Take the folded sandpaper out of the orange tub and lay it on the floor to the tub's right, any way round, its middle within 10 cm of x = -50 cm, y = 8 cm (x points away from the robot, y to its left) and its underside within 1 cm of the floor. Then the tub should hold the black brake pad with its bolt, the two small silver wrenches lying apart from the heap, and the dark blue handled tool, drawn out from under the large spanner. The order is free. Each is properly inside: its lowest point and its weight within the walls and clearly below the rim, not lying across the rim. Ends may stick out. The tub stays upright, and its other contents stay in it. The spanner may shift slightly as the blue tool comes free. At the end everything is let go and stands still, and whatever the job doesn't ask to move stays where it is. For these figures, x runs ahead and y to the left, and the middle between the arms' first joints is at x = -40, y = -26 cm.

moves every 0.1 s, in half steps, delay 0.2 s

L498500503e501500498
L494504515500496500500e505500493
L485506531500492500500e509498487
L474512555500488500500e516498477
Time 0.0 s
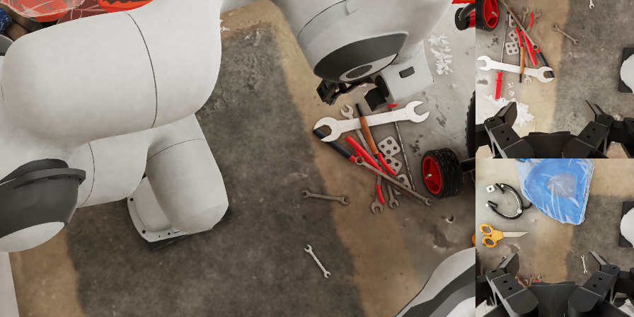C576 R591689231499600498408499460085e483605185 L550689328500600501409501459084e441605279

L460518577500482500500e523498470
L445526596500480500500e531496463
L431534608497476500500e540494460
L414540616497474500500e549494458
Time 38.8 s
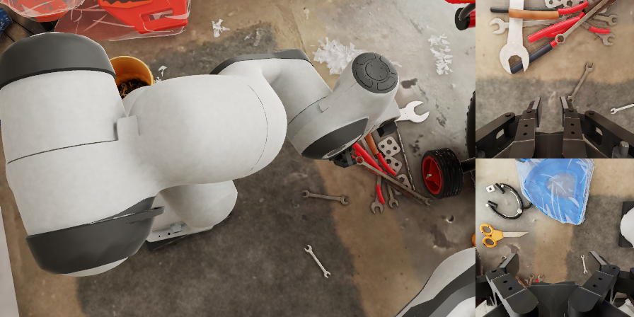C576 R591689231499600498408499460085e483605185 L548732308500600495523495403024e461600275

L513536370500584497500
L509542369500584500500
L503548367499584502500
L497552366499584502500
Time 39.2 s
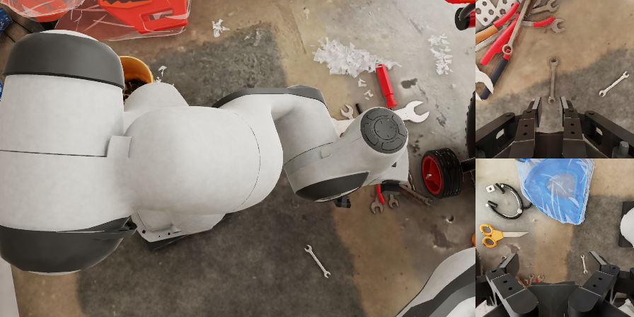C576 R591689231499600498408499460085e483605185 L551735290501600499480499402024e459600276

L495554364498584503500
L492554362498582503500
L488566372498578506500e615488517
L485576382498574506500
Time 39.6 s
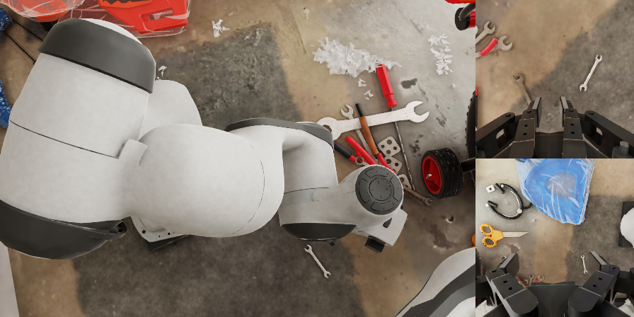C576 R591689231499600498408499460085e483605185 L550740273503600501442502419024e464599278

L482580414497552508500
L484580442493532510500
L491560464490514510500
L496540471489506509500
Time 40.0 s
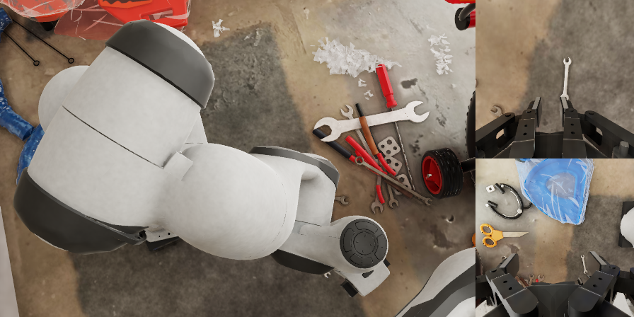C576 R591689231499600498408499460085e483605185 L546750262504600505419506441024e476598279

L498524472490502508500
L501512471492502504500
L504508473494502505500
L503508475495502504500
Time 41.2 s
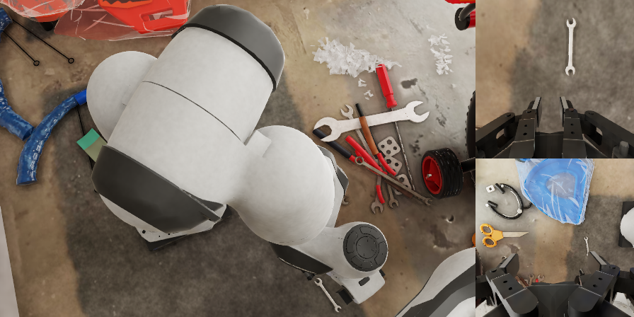C576 R591689231499600498408499460085e483605185 L546754257500600499419499442024e488598283

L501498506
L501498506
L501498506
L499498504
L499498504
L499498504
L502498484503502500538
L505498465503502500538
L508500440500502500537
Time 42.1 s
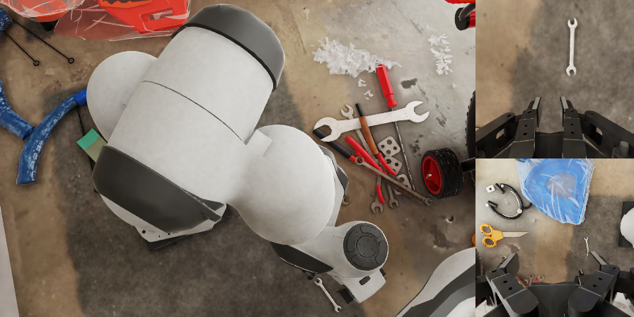C576 R591689231499600498408499460085e483605185 L546754257500600500418501443030e489599283

L513502419499500502526
L510512412497500505514
L508522415494498508500
L503524436492498511500
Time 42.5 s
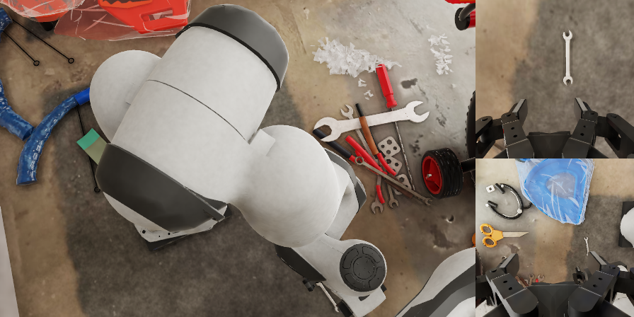C576 R591689231499600498408499460085e483605185 L548753250505600503417506445062e492599284

L500534451494498513500
L496540463496498509500
L498536472499498509500
L496534475499498509500
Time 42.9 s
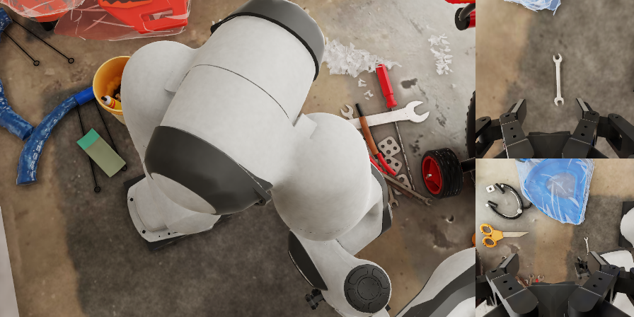C576 R591689231499600498408499460085e483605185 L549757243503600501417503445062e502602288

L498532479498498506500
L500530483
L502528484
L501528481
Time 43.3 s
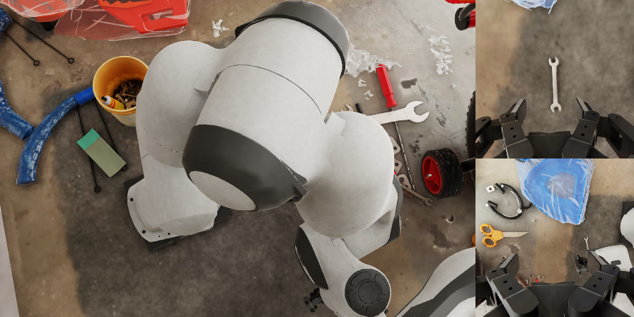C576 R591689231499600498408499460085e483605185 L549760243502600501417502445062e508604289

L503528482
L503522482
L503520482
L503518482
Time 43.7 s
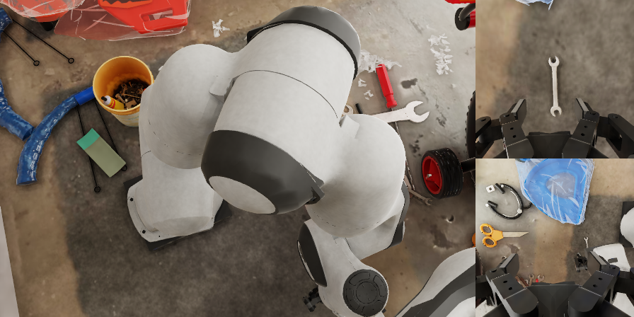C576 R591689231499600498408499460085e483605185 L548763243501600501417502445062e511605288

L503514482
L502512484
L502510484
L503508485
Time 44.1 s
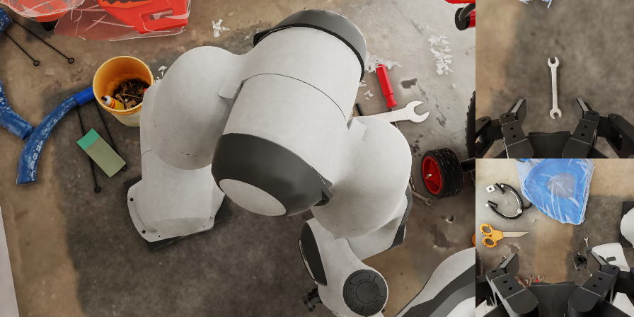C576 R591689231499600498408499460085e483605185 L548764242501600501417501445062e513606288

L503508485
L503508485
L503508485
L502506490
L502504494
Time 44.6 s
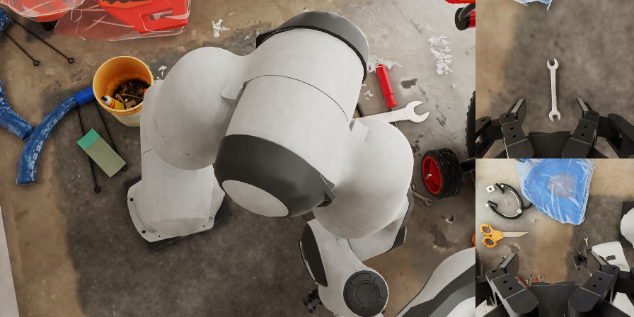C576 R591689231499600498408499460085e483605185 L548764241500600500417501444062e514607288

hold
hold
L500498503
L500496503
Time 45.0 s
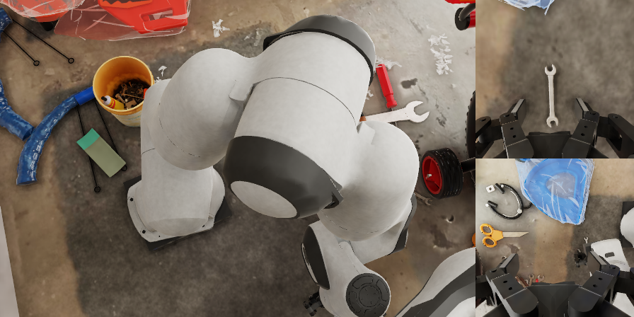C576 R591689231499600498408499460085e483605185 L549765240500600500417499444062e515608288

L500496503
L500496503
L500496503
L500496503
L500496503
L500496503
L500496503501500498460
L500496503501500498460
L500496503501500498460
L494500501500502500460
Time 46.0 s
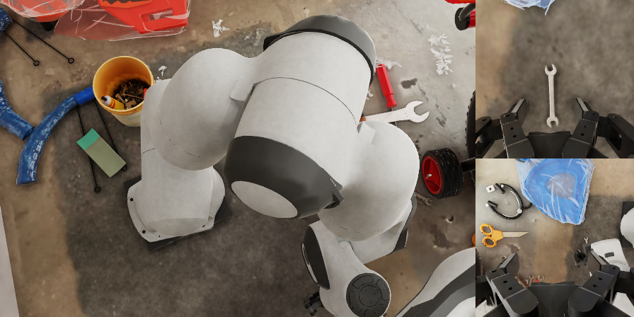C576 R591689231499600498408499460085e483605185 L549765240500600500417500444047e515608288

L492504501500500503467
L495506507500498503479
L495506507500498503492
L495506507500498503493
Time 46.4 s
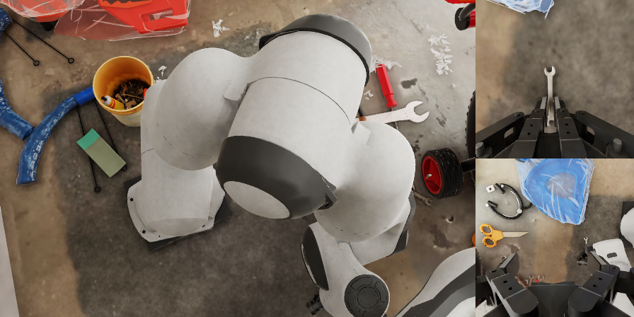C576 R591689231499600498408499460085e483605185 L549764240501600500417501445007e514607287

L495506507500498503493
L495506507
L495506507
L495506504
L495506504
L495506504
L493506503
L493506503
L493506503
L493506503
L493506503
L493506503
L493506503
L493506503
L493506503
L493506503
L493506503
L493506503
L493482503
L493458503
L502420528499498502493
L518386554498494496493
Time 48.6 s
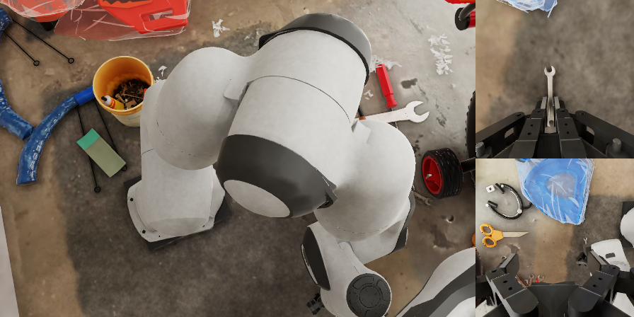C576 R591689231499600498408499460085e483605185 L548764240498600500419498442007e512606288

L539384615499482492493e263438424
L553392672501472488493e267450414
L554400712500462490493e288464419
L557404736497454490493e319478434
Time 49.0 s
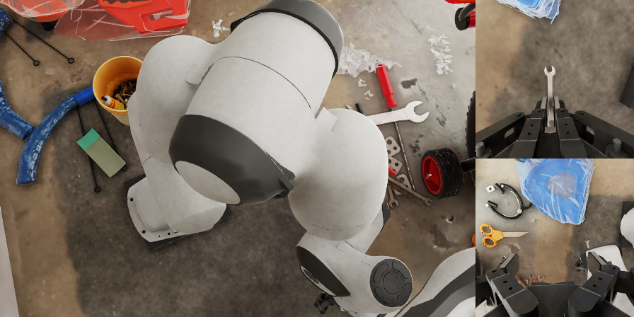C576 R591689231499600498408499460085e483605185 L551754244492600494423490437007e499601288

L548408744496452492493e354488451
L536416733495454494493
L513432705495456497493
L496444683494458501493
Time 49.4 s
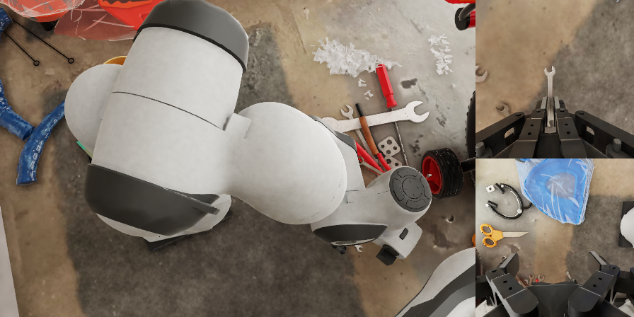C576 R591689231499600498408499460085e483605185 L557743279494599488442487420007e482598283

L477452672493460503493
L463452672495462504493
L448448671495464507493
L438444669497464508493
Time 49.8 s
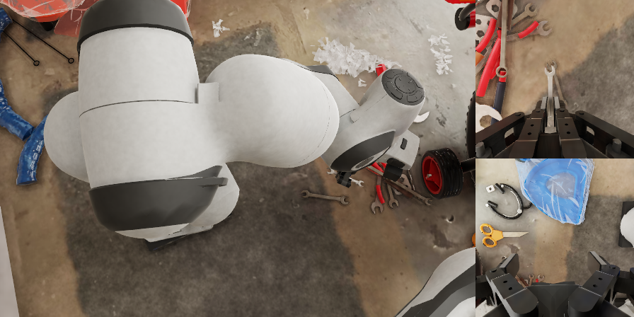C576 R591689231499600498408499460085e483605185 L553738307494598480465479409007e477597284

L425440662497464508493
L416440658497464508493
L400440650498464510493
L390440643499464512493
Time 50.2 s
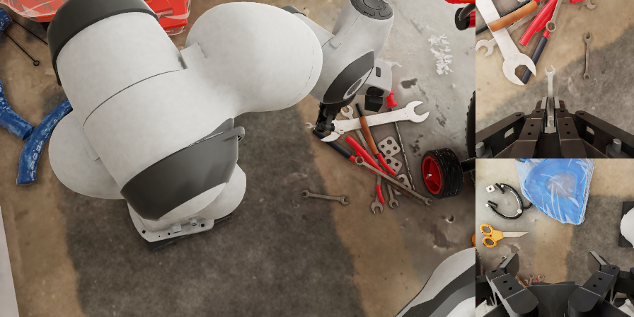C576 R591689231499600498408499460085e483605185 L541733332493596473489473405007e477597287

L378440632498464513493
L371440622500464514493
L361442610498464516493
L355442601499462519493
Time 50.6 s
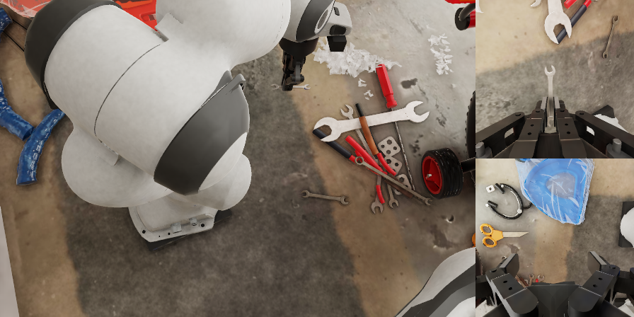C576 R591689231499600498408499460085e483605185 L520727352493594467511468406007e476597289

L347444588498462520493
L343446578497462522493
L337448561497462522493
L333452549497462525493
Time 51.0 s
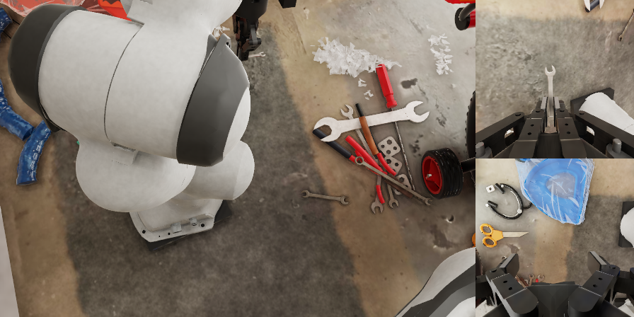C576 R591689231499600498408499460085e483605185 L495720364492592461534466412007e475596291

L330460522496460527493e503500507
L328466501495460528493
L337486464494460530493
L348502435495460531493
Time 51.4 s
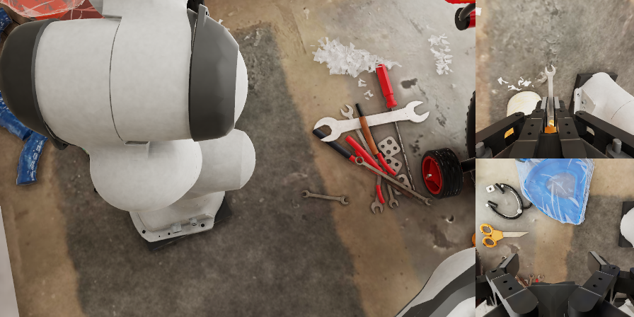C576 R591689231499600498408499460085e483605185 L464714366491589454559468426007e474596291

L371520412497462529493
L390532396499466529493
L421528410503474524493
L443520431508482520493
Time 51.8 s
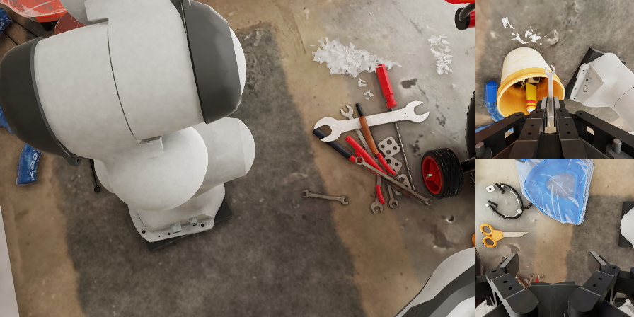C576 R591689231499600498408499460085e483605185 L445718354490584446575471441007e473596291

L470506467511492515493
L486494492512500514493
L494490508514504512493
L495488514513506509493
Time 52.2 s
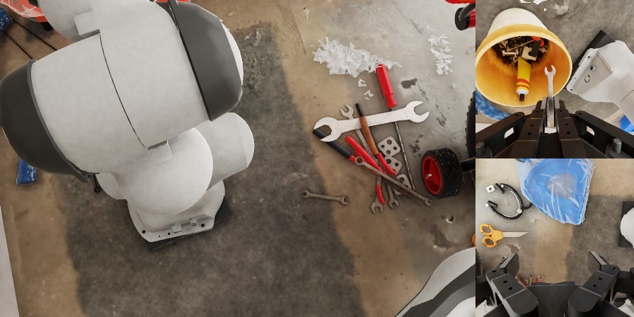C576 R591689231499600498408499460085e483605185 L438722343491582443582474449007e473597288

L496490517513506509493
L497490515511506508493
L499490512510504507493
L503492507507504505493
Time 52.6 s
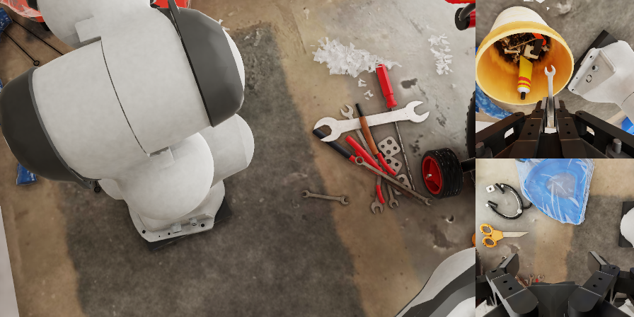C576 R591689231499600498408499460085e483605185 L437721344489583446582477448007e474597286

L502496504
hold
hold
hold
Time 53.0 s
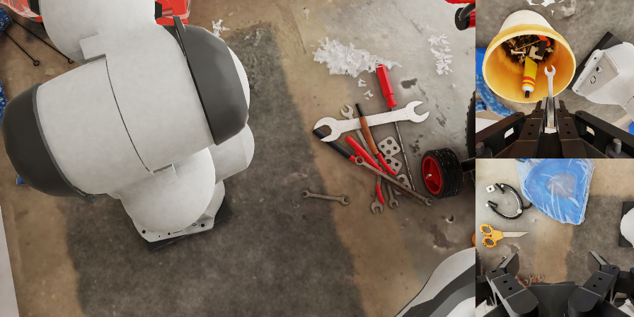C576 R591689231499600498408499460085e483605185 L438720345486585449582480446007e475597283

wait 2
L497516505
L493530510
L493556510
L494576508
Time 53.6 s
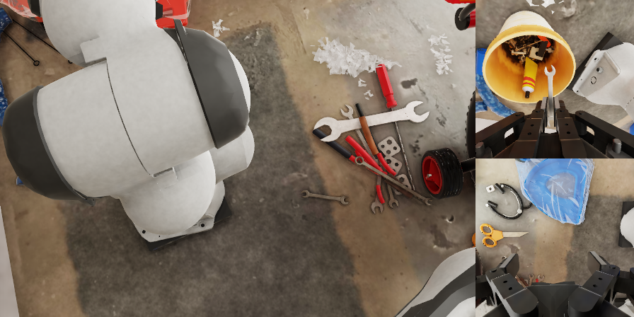C576 R591689231499600498408499460085e483605185 L438721345486585449582481445007e475597284

L495568504
L493566500494496498493
L490558500494496498493
L489552502
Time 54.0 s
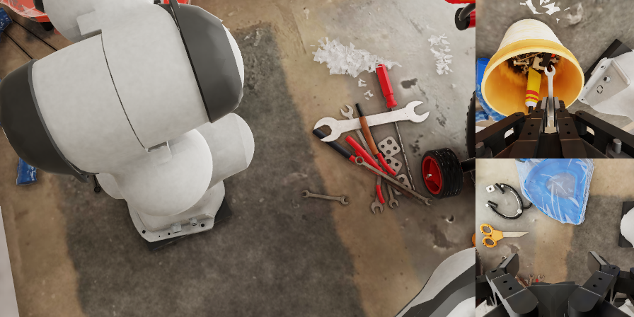C576 R591689231499600498408499460085e483605185 L438730346485585450581481445007e473596292

L488546499
L488538499
L490532498
L490528498
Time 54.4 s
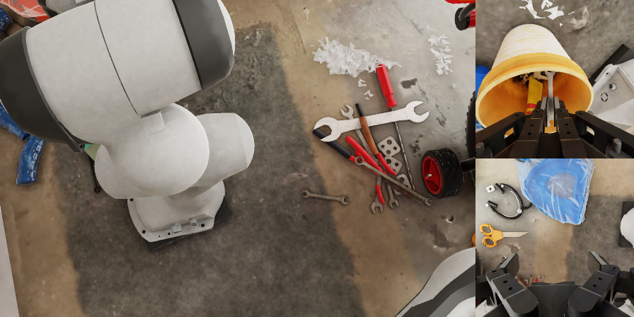C576 R591689231499600498408499460085e483605185 L438736347486585449581481445007e471596298

L490528498
L488528499
L490528498
L490524498
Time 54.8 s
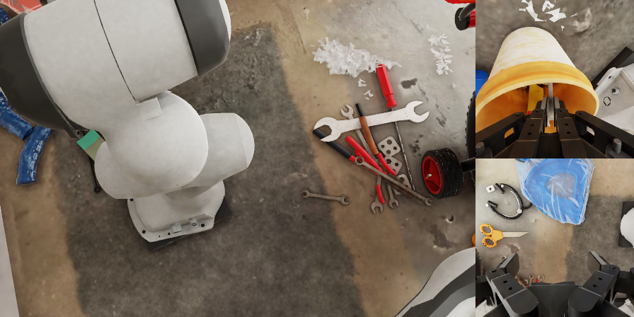C576 R591689231499600498408499460085e483605185 L438739347486585449581481445007e470597301

L490520498
L488514496
L487512498
L488510499
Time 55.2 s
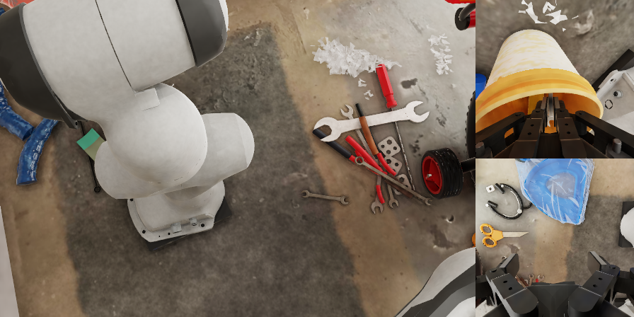C576 R591689231499600498408499460085e483605185 L439741346486585449581480445007e470597303

L488508499
L488508499
L492506501
L495502504
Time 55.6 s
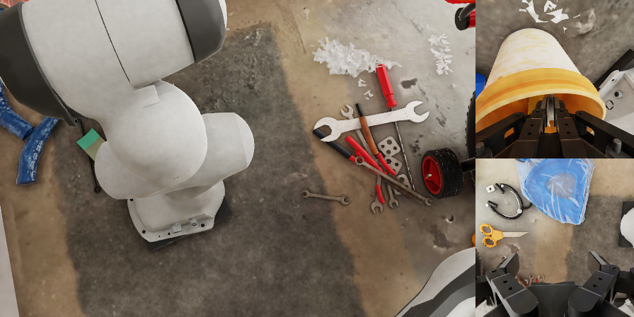C576 R591689231499600498408499460085e483605185 L438741346486585448582480446007e469597304

L495500507
L498498506
L499498504
hold
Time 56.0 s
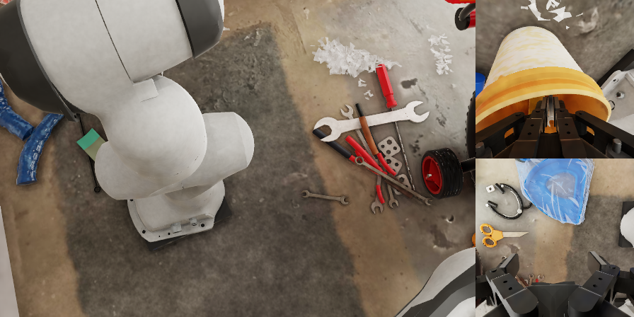C576 R591689231499600498408499460085e483605185 L437742346487584448582480447007e469597305

hold
hold
hold
hold
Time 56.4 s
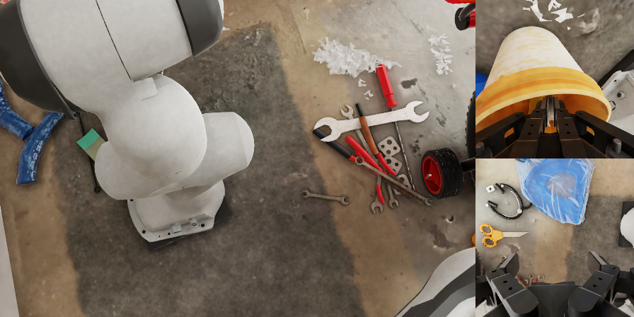C576 R591689231499600498408499460085e483605185 L437742346487584448582480447007e469597306

L501498498500502500514
L501496498500502500514
L501474498500502500514
L501454498500502500506
L502412501
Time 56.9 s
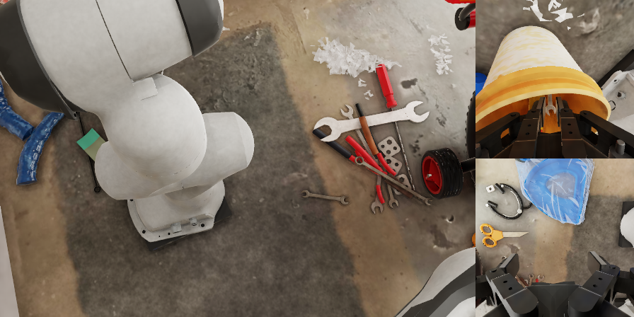C576 R591689231499600498408499460085e483605185 L437741346487584447582480447021e469597304

L506374502
L534362529509506494500
L561366555514510488500
L593410587517516483500
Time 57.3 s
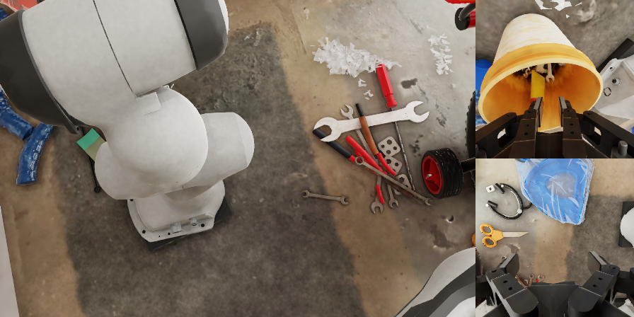C576 R591689231499600498408499460085e483605185 L435729348485582445582479446021e471597299

L611454607515522482500
L614488612512524479500
L612506613509524480500
L591512600505518482500
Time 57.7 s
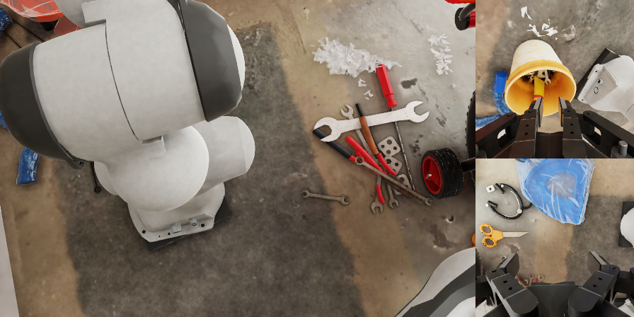C576 R591689231499600498408499460085e483605185 L448717363485588454574479436021e473596293

L574514586504514483500
L547512555502508487500
L528508530502504490500
L518504513501500491500
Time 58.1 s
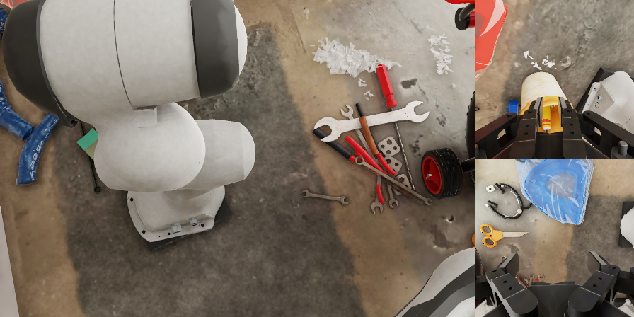C576 R591689231499600498408499460085e483605185 L459719376486589458566477429021e474597301

L515498503503498492500
L516496502503498492500
L516496502503498492500
L512496501505498493500
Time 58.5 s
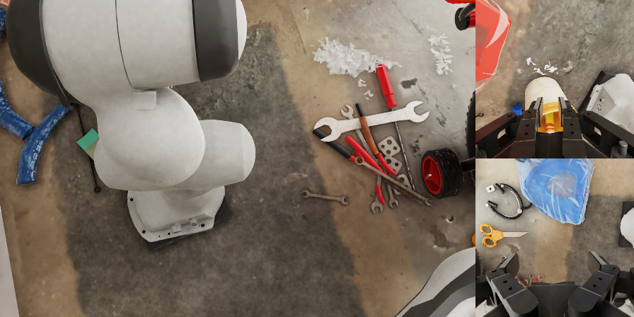C576 R591689231499600498408499460085e483605185 L459720378487589457566476429021e473597304

L507496500
L504496498
L501496496
L499496494
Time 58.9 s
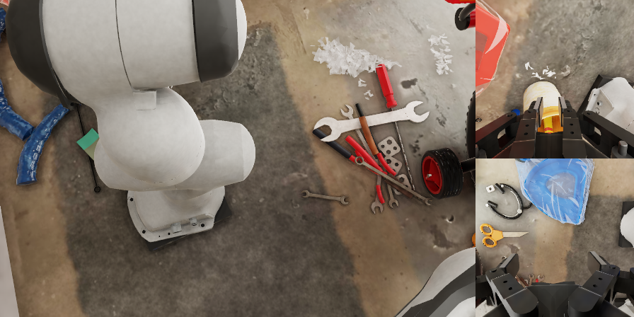C576 R591689231499600498408499460085e483605185 L461720378489590458566474429021e473597304

L499498494
L497500493
L499502492
L497502493
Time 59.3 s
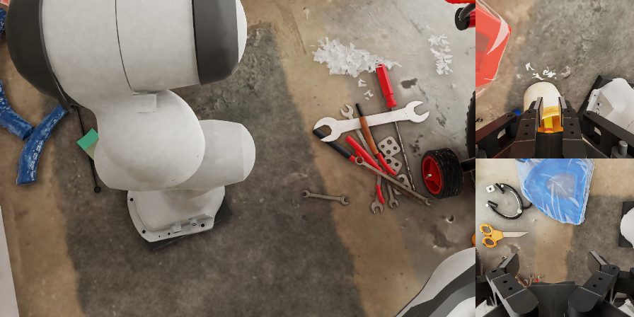C576 R591689231499600498408499460085e483605185 L461719378489590459565475429021e474597303

L498502496
hold
hold
hold
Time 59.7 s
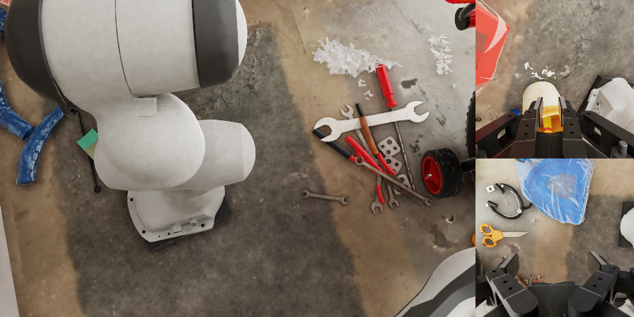C576 R591689231499600498408499460085e483605185 L461719377490591459566475429021e474597303

L506502502e500500503
L521508505502504501500e502500504
L549516507503510502500e504500505
L582528509506516502500e508500506
L617538507508522503500e510500507
L645546499512524504500e513500509
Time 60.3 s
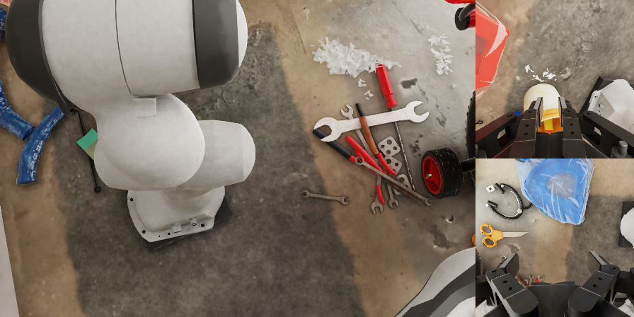C576 R591689231499600498408499460085e483605185 L467721379488592462561477424021e474597302

L666552487514526505500e518502510
L682558471515528503500e519502511
L691562451516530502500e522502511
L696566430516532499500e526502511
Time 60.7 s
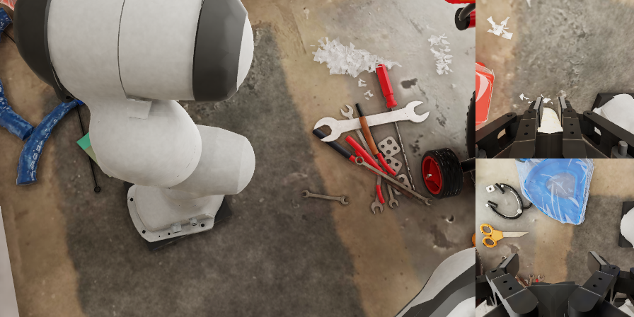C576 R591689231499600498408499460085e483605185 L492728377483595472548483414021e476597302

L695566407517534497500e529502511
L688568383516534494500e532502510
L675568362515534493500e535504510
L659566343513534492500e537504506
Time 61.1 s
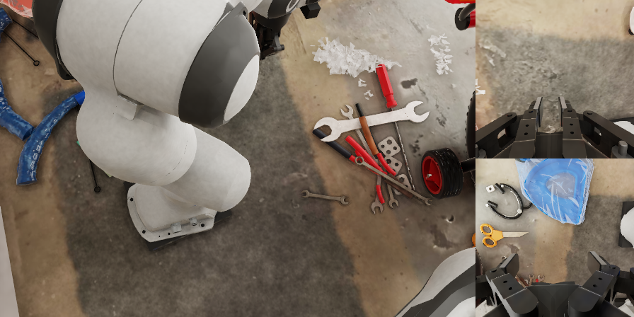C576 R591689231499600498408499460085e483605185 L518736366482597484532490406021e478597301

L638562331511534491500e539504503
L615558322510534490500e542504500
L592554317508532489500e539504496
L569550319505530489500e539504493
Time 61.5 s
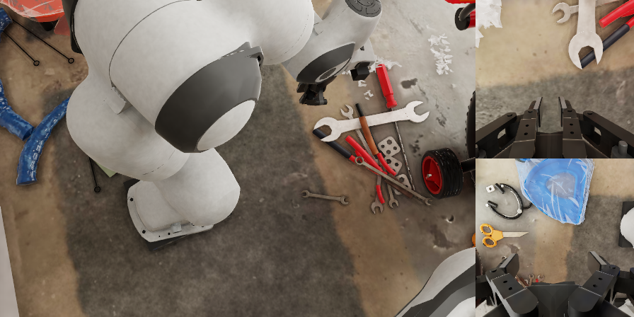C576 R591689231499600498408499460085e483605185 L541744341487599495513497401021e481597300

L549546326502528490500e539504490
L531540338502524490500e537504489
L516536355501522491500e535504488
L505532374500518493500e534504487
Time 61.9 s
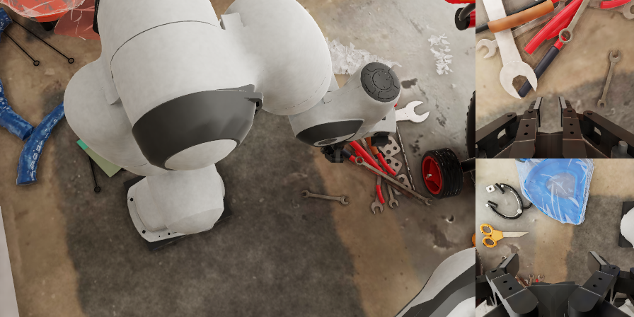C576 R591689231499600498408499460085e483605185 L550749311496600500494500400021e483597297

L499528397499514494500e532504489
L496526422500510497500e533504491
L496522446500506500500e532504493
L499520467e531504497
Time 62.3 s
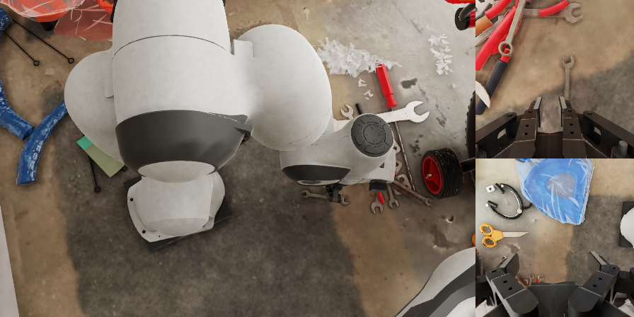C576 R591689231499600498408499460085e483605185 L550751296501600500485500401021e484597295

L502516484
L502516490
L503516492
L504516491
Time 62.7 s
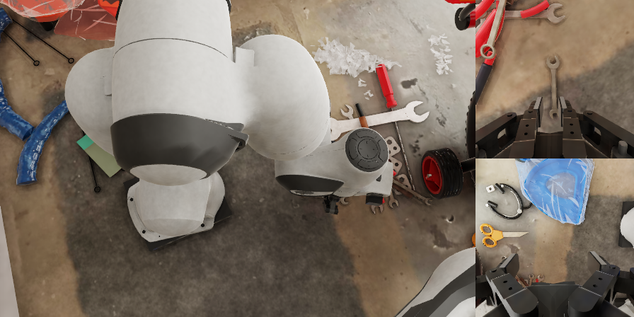C576 R591689231499600498408499460085e483605185 L550751294502600500484500401021e484597295

L502516490
L504514491
L506512495
L508506499
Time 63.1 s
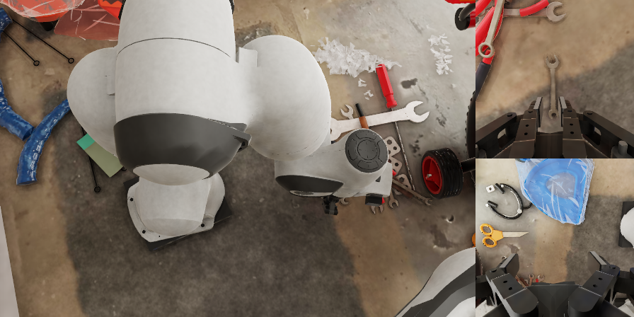C576 R591689231499600498408499460085e483605185 L549753294501600500484500401021e486597295

L509502501
L506500502
L503498502
hold
